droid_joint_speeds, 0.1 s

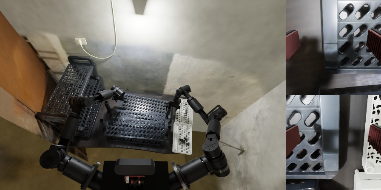R joints -46 54 62 -64 58 86 41, 580 -337 85, 4 0 -100, -20 -98 -1, 86. L joints -12 75 52 -51 -143 43 -29, 653 178 109, 19 -5 -98, -19 -98 1, 86. Camera -93 -11 1461, 52 -2 -85, 0 -100 3

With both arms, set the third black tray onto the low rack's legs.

[0.00, 0.00, 0.00, 0.00, 0.00, 0.00, 0.00, 0.00, 0.00, 0.02, 0.01, -0.01, 0.01, -0.02, -0.01, 0.00]
